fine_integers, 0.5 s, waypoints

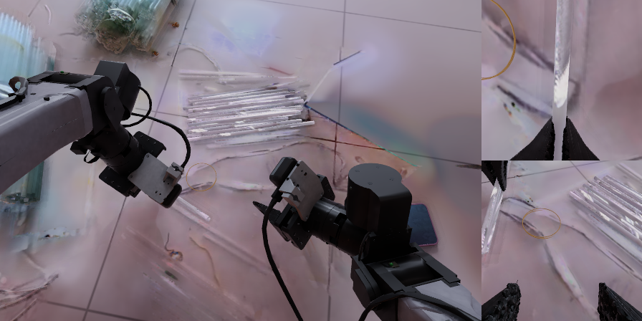R 288 -72 90, 56 65 -51, 79 -61 8, 54. L 330 134 32, -9 -23 -97, -82 57 -6, 6. Camera 122 -7 581, 42 -3 -91, -3 -100 2
28823,-7215,8954,-21714,-11272,-12905,5447,33049,13390,3232,13597,-26121,2376,591

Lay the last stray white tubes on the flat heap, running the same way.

28822,-7213,8948,-21715,-11269,-12900,5412,45100,-110,6754,21146,-22161,5280,0
